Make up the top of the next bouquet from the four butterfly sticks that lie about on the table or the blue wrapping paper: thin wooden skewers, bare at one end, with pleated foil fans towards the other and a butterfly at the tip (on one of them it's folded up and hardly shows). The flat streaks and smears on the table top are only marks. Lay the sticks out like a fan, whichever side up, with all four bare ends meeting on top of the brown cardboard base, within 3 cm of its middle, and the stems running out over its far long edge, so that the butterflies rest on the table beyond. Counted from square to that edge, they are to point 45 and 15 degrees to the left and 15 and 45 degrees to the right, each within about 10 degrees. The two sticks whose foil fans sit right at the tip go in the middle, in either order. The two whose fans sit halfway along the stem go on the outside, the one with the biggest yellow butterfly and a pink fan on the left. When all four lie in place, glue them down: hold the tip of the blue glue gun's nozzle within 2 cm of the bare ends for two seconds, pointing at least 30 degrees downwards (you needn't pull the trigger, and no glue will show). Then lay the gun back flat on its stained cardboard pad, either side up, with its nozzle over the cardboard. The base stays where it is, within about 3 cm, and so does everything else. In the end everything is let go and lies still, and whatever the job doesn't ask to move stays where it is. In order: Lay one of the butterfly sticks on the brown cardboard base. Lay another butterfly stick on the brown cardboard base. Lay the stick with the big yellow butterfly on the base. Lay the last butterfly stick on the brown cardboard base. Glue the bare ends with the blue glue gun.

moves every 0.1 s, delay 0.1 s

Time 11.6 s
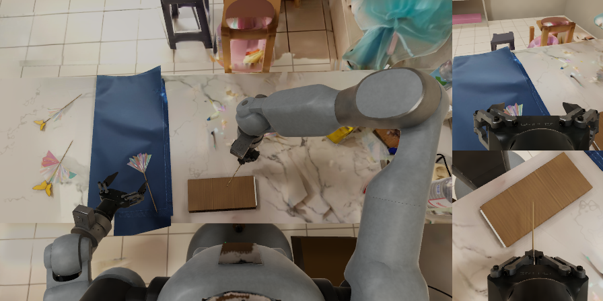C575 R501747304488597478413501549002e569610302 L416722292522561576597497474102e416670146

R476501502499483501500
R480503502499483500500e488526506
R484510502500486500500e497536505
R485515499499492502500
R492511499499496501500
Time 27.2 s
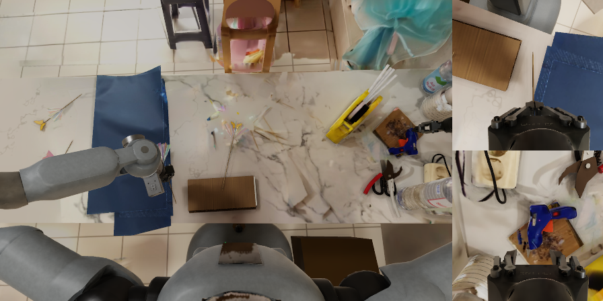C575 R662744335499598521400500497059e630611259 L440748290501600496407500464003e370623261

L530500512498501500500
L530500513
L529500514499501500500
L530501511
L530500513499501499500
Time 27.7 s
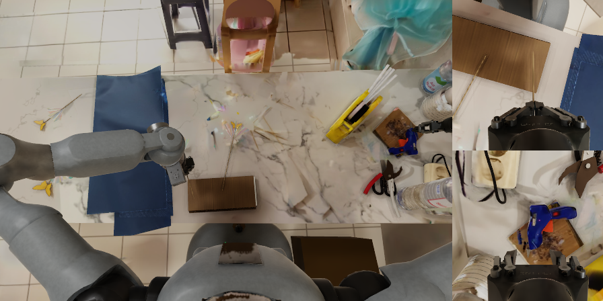C575 R662744335499598521400500497059e630611259 L456747296502600492406499466003e382623277

L530500512
L530500513498500500500e529497524
L528503511e530497523
L524505514500501500500
L514504508
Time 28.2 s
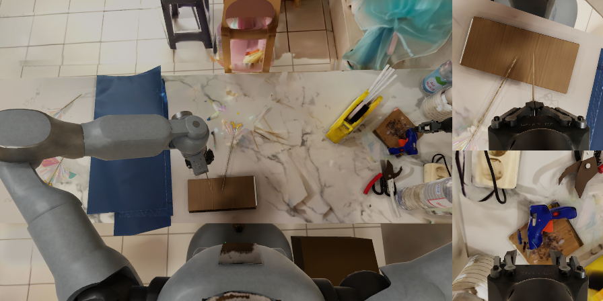C575 R662744335499598521400500497059e630611259 L471748301503599489406499467003e395623289

L510509505
L509514504
L508513503499500500500e515499509
L504511503e513496507
L500511503
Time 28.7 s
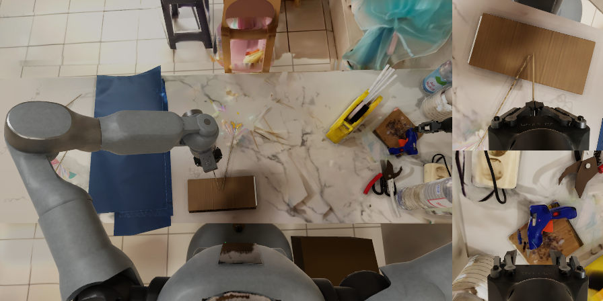C575 R662744335499598521400500497059e630611259 L476752303504599488405500468003e402624294

L499510501
L500509500
L500508501e508496504
L500506500e509493504
L498505501
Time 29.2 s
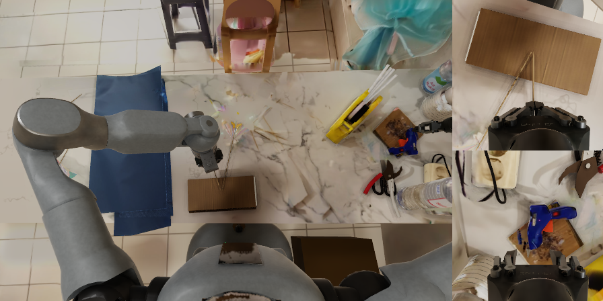C575 R662744335499598521400500497059e630611259 L477756303504599488405500468003e405624295

L499506501
L499507501
L500505501
L500503501e506494502
Le506494502
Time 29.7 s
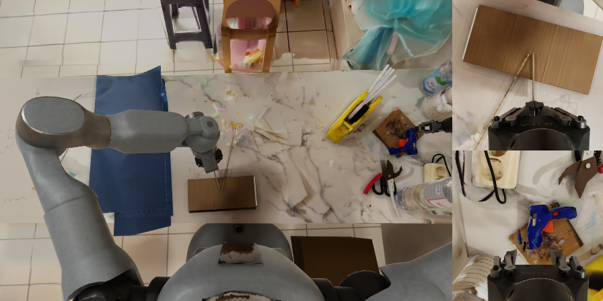C575 R662744335499598521400500497059e630611259 L477758303503599488405499467003e407624296

hold
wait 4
L499500500
L498501501
L498501501501500500522
L499500501501500500522
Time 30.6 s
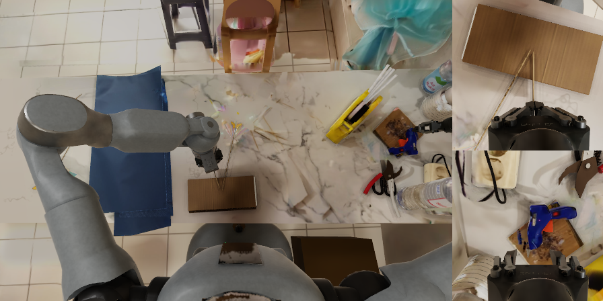C575 R662744335499598521400500497059e630611259 L476758303503599488405499468006e408623297

L499500499500500500515
hold
hold
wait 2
L500496500
L500492500
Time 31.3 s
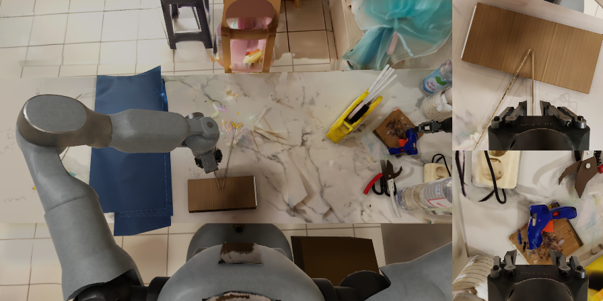C575 R662744335499598521400500497059e630611259 L476758303503599489405499468024e407622296

L499484500
L499479500500499499500e495482495
L494478501500496499500e489482492
L486481501500493500500
L477488502501489501500
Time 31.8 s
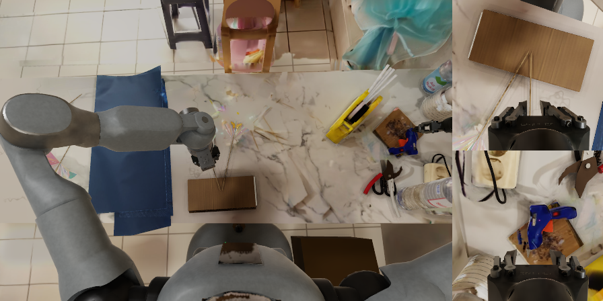C575 R662744335499598521400500497059e630611259 L474750304504599489407500464024e403617293

L472494502501487501500
L468499501500485500500
L466500503500484500500
L466500503501484501500
L467500503501484501500
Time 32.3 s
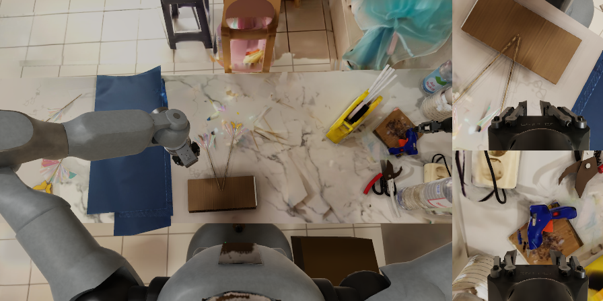C575 R662744335499598521400500497059e630611259 L458748306506599492419500441024e390615283

L467500502500484500500
L466500504500483500500
L466500505501483501500
L465500506501484501500
L465500505501484500500
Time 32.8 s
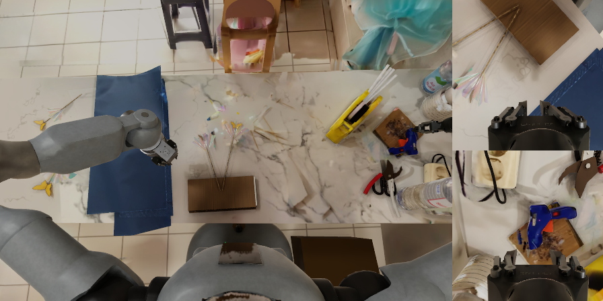C575 R662744335499598521400500497059e630611259 L441748307507600494440500420024e378616271

L464501505501483501500
L465501504500483501500
L466500505500483501500
L464500506500483501500
L464500505500483501500
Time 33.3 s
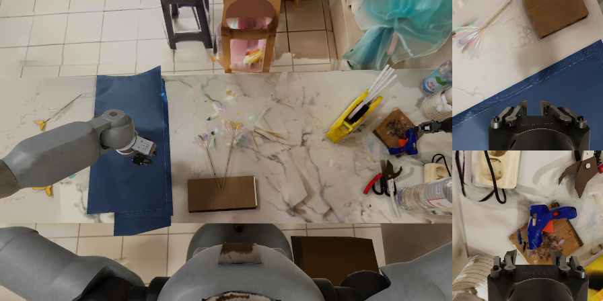C575 R662744335499598521400500497059e630611259 L423748309507600497466500406024e369618258

L464500505500483501500
L464500505500484501500
L464500505501483501500
L464501505501483501500
L464501504500483501500
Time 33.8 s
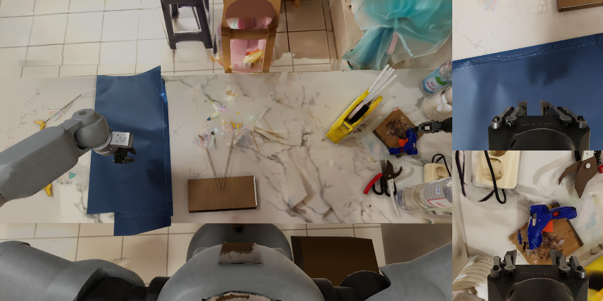C575 R662744335499598521400500497059e630611259 L405748311506600500496500400024e364621247

L463500505500483501500
L463500506500483501500
L464500506500483501500
L464499506500483501500
L463499505500483501500
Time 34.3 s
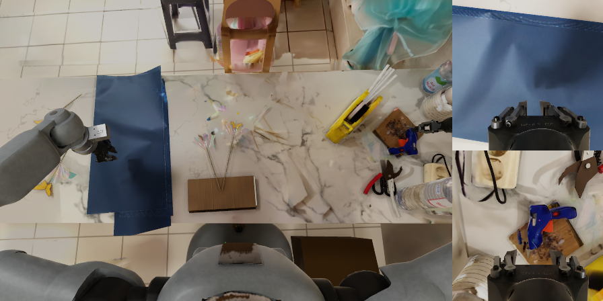C575 R662744335499598521400500497059e630611259 L387749313505600501526500403024e361623241

L463499506500483502500
L463500505499483501500
L463500505499484501500
L461500504500483502500
L463500505500483501500
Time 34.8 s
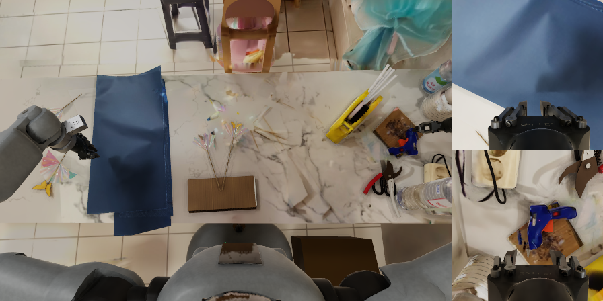C575 R662744335499598521400500497059e630611259 L369748315503600501553499415024e361624239

L462501504499483501500
L461500505499483502500
L462499506500483501500
L462500505500483501500
L461500505499483502500
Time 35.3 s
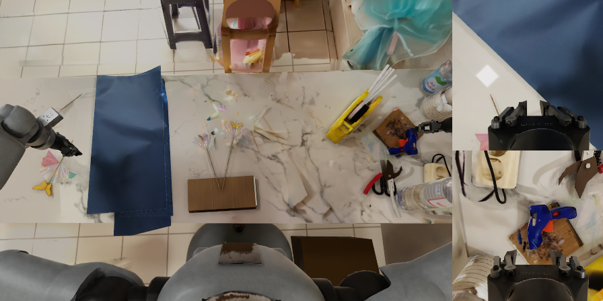C575 R662744335499598521400500497059e630611259 L351749317502600501576499435024e362625242

L462500505499484502500
L464500505500485501500
L476500502500490501500e505496514
L481504502499493501500e506497517
L483507503499494501500
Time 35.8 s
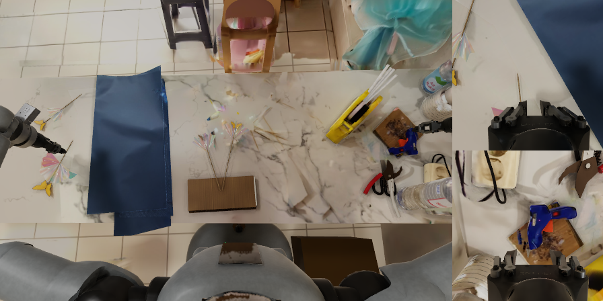C575 R662744335499598521400500497059e630611259 L337750319501600500589499455024e364625248

L483508501500493501500
L489508501500496501500
L494508502500498500500
L497508502e506499513
L497507500e506497512
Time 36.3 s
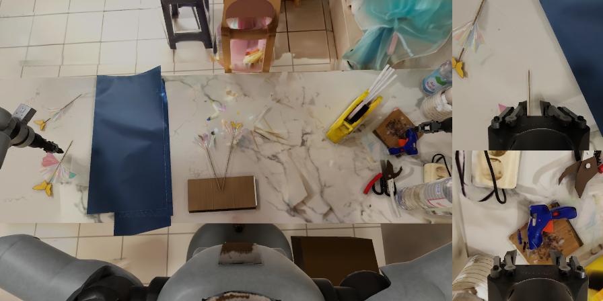C575 R662744335499598521400500497059e630611259 L332754319501600500592499462024e366627254

L495504499499499502500
L497504501
L500506501
L500506501
L500504501
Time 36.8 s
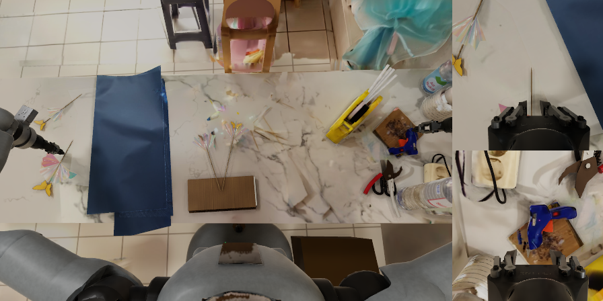C575 R662744335499598521400500497059e630611259 L331757319500600499593500463024e368627257

L500501502e504497507
L501500502e504496506
hold
hold
hold
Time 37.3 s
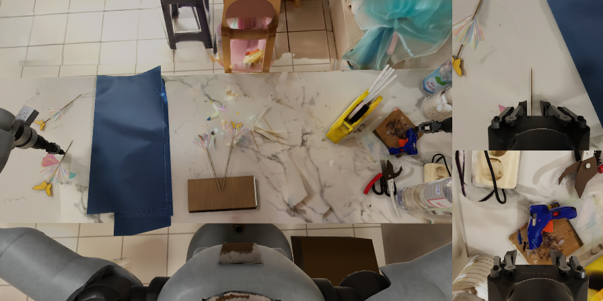C575 R662744335499598521400500497059e630611259 L330758319500600499593500463024e368627259

hold
L500502501
L500504502
L499506501
L499506502
L499506502500501499500
L500506502e507501511
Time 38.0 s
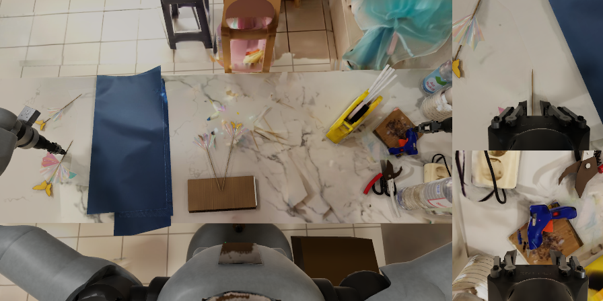C575 R662744335499598521400500497059e630611259 L330760320500600500593499463024e369628261

L499505501e506499511
L497505498
L497505499
L499505499
L500503500
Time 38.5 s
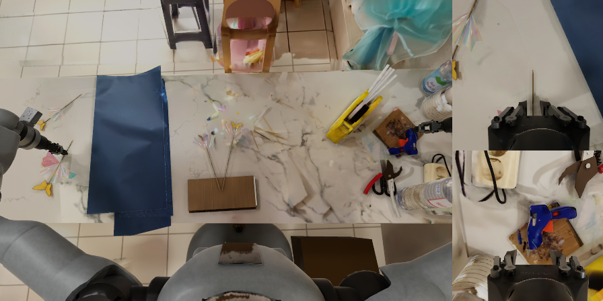C575 R662744335499598521400500497059e630611259 L330763320501600499593499462024e372630265

L501503501
L500503501e505498507
L500503501e505498508
L498502499
L500500500
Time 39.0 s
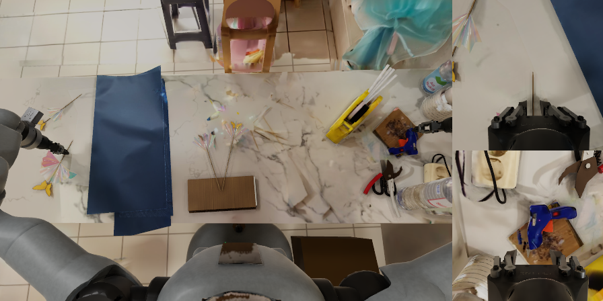C575 R662744335499598521400500497059e630611259 L331764321501600500593499462024e373630267

hold
hold
hold
L500501500500500500490
L500501500500500500490
L500502500500500500485
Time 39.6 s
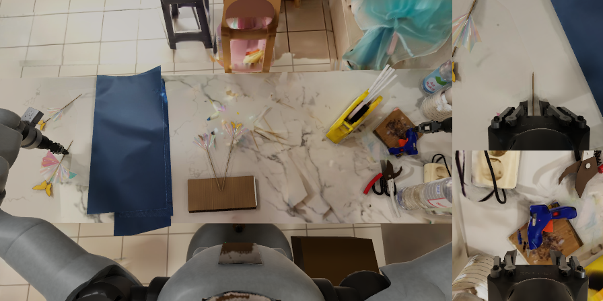C575 R662744335499598521400500497059e630611259 L331764321501600500593499462018e373630267

L500503500500500500490
L500502500
hold
L501491500
L501481500
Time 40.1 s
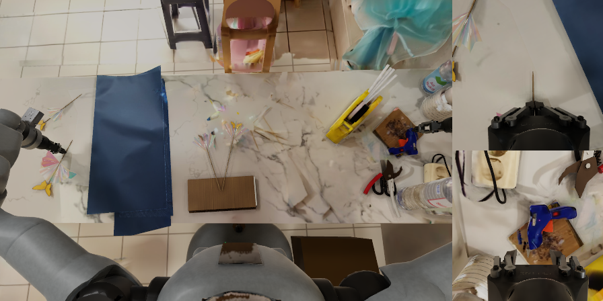C575 R662744335499598521400500497059e630611259 L330764321501600500592499462003e373629267

L500466500
L501459498e495467488
L502474500e499479494
L502494498
L502501497
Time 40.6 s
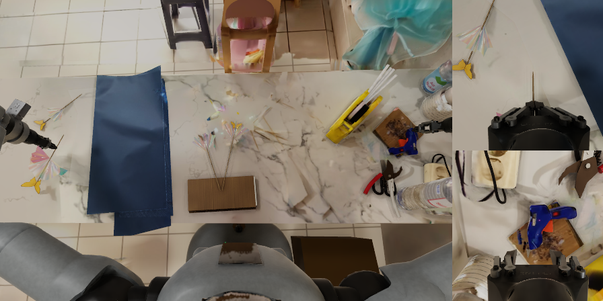C575 R662744335499598521400500497059e630611259 L330750321501600500592499462003e371619263

hold
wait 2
L503500498500501500500
L507500498500503500500
L515500496501506499500
L522500495501508499500
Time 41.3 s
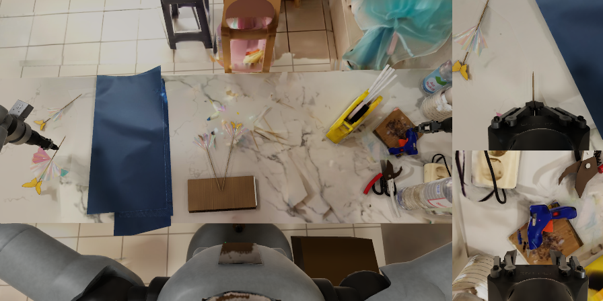C575 R662744335499598521400500497059e630611259 L332750321501600500591499459003e371617261

L530500492500510499500
L536500492501512499500
L538500492501513498500
L539501490500513498500e501484495
L537500492501513498500e503484497
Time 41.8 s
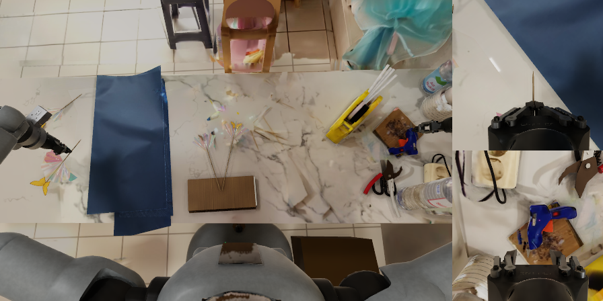C575 R662744335499598521400500497059e630611259 L347749317501600501581500442003e369611255

L538500491500513499500
L537500491500513499500
L538499492501513498500
L536499492501513499500
L537499491500513499500
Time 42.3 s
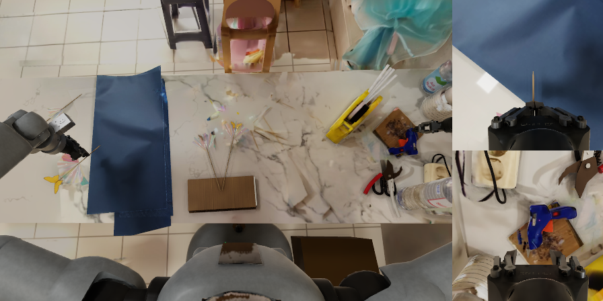C575 R662744335499598521400500497059e630611259 L363749314503600502567500426003e370605253

L538499492500513498500
L536499492500513498500
L535499491500513499500
L536499492501513499500e501496499
L537499492501513498500e500498499
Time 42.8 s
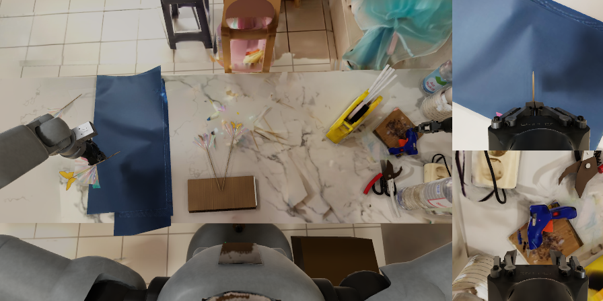C575 R662744335499598521400500497059e630611259 L382748310505600502546499411003e372600254

L538499492500513498500
L537498493500513499500
L537499493501513499500
L536500491500513498500
L537499491500513498500
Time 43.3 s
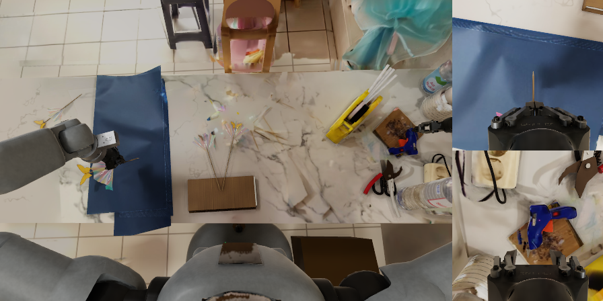C575 R662744335499598521400500497059e630611259 L400747306507600501525500403003e374598256

L536498492500513499500e504500507
L537499491500513498500e504502508
L536499491500513498500
L536499492500513499500
L537499492500513499500
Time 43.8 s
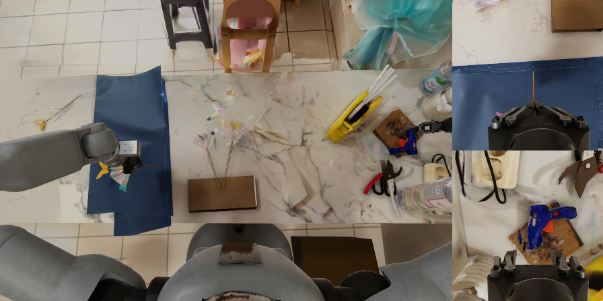C575 R662744335499598521400500497059e630611259 L417747302509600500502500400003e377597262

L535499491500513499500
L535499491500513498500e510502514
L535499492499513498500e510503515
L535499491499513499500
L535499492500514499500
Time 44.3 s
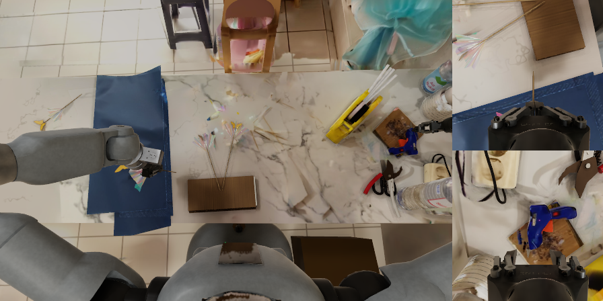C575 R662744335499598521400500497059e630611259 L433746299511599497482499402003e383596269

L535499491500513499500
L536499492500513498500
L536499492499513498500
L535499492499513499500
L535499492500513499500e519506518
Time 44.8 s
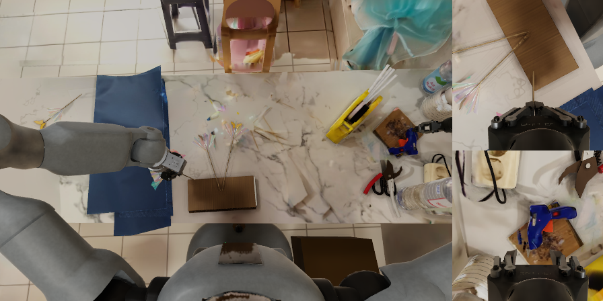C575 R662744335499598521400500497059e630611259 L452745295512599494457500410003e394596280

L535499491500513499500e518507517
L533501491499512499500
L531503493499512499500
L518503497500507499500
L512508499500504499500
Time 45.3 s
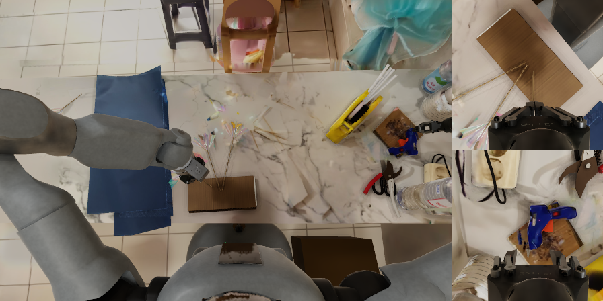C575 R662744335499598521400500497059e630611259 L468746291511599490439499421003e405599289

L511513498500504500500
L511511498500504500500
L506510501
L503510502
L502510501
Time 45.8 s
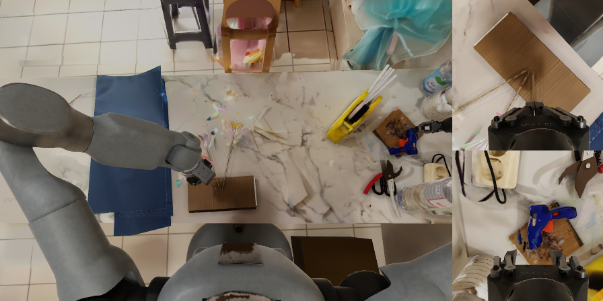C575 R662744335499598521400500497059e630611259 L472750290511599490435499424003e410602293

L501508501
L501507501
L501505501
L500505501
L500505502
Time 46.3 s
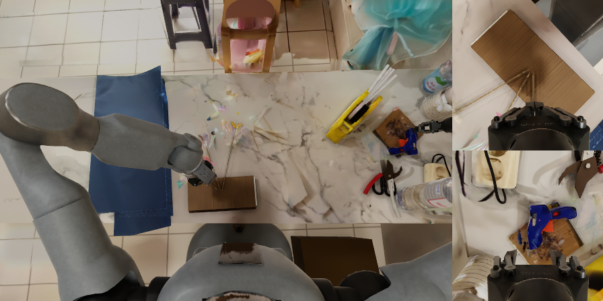C575 R662744335499598521400500497059e630611259 L473754290511599490435500424003e411605294

L500506501
L500505501e497507501
L500503500e497505500
hold
hold
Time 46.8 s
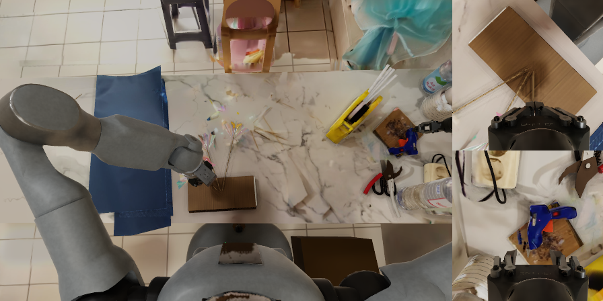C575 R662744335499598521400500497059e630611259 L472756290511599490435499424003e411607295

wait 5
L500501501
L500502501500501499500
L500501500500501499522
L499501499499500500522
L499500499499500500515
hold
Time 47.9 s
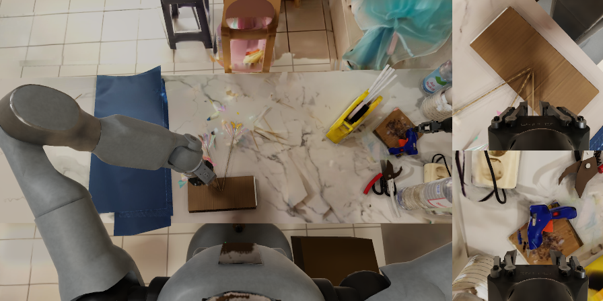C575 R662744335499598521400500497059e630611259 L473756291512599490434500425022e410608295

hold
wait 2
L500496499
L500492500
L499485500
L499479500
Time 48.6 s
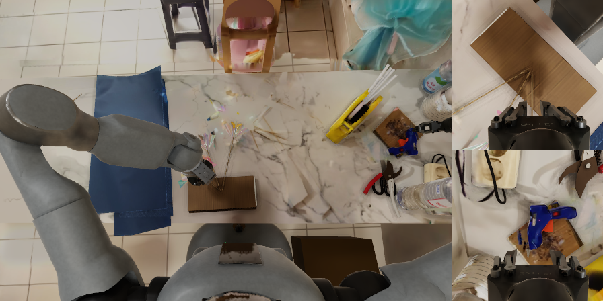C575 R662744335499598521400500497059e630611259 L472754291512599489434500425024e410606294

L495479504501500501500
L490481506502501502500
L481488511502501502500
L475494514502501503500
L471499517503500504500
